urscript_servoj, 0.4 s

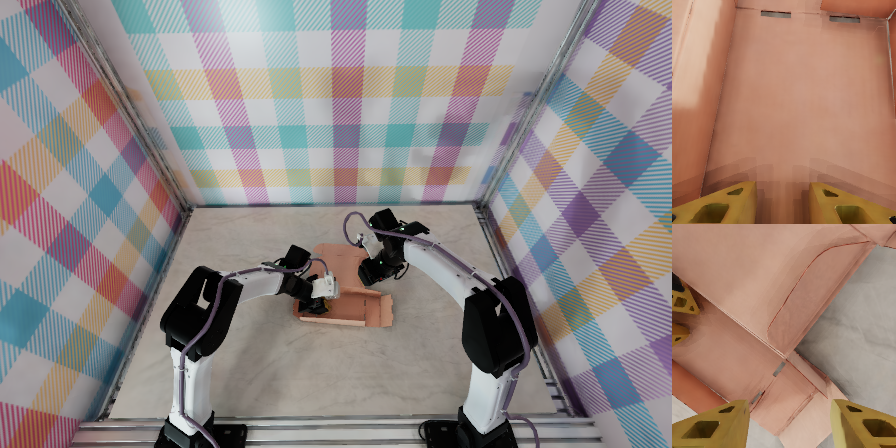R joints 24 109 89 -54 -10 -4, 372 -108 118, 15 26 -95, 51 -85 -15, 39. L joints -27 120 70 -19 36 57, 341 21 15, -1 -65 -76, -100 3 -1, 24. Camera -56 -8 860, 64 0 -77, -1 -100 -1
servoj([0.4232, 1.9055, 1.5513, -0.9494, -0.1758, -0.0752]) # right
rq_move(149) # right
servoj([-0.4720, 2.0912, 1.2283, -0.3274, 0.6288, 1.0016]) # left
rq_move(189) # left

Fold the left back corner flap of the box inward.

servoj([0.3762, 1.9087, 1.4741, -0.9404, -0.2086, -0.4565]) # right
rq_move(146) # right
servoj([-0.4742, 2.1004, 1.2177, -0.3397, 0.6147, 0.9962]) # left
rq_move(190) # left
